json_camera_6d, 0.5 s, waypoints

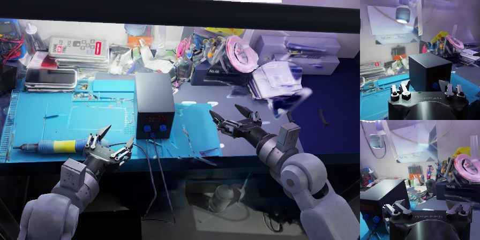R 122 -34 949, -52 -54 66, 84 -20 50, 90. L -151 30 862, 31 -55 77, 92 37 -11, 66. Camera 864, 14 -59 -80
{"right": {"position": [0.122, -0.034, 0.949], "rotation": [0.137, -0.816, -0.562, 0.842, -0.202, 0.499], "gripper": 0.090}, "left": {"position": [-0.151, 0.030, 0.862], "rotation": [0.226, -0.748, -0.624, 0.922, 0.371, -0.109], "gripper": 0.066}}

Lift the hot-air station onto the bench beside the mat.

{"right": {"position": [-0.020, -0.145, 0.975], "rotation": [0.150, -0.898, -0.414, 0.492, -0.296, 0.819], "gripper": 0.090}, "left": {"position": [-0.135, -0.013, 0.883], "rotation": [0.248, -0.682, -0.688, 0.771, 0.568, -0.286], "gripper": 0.066}}
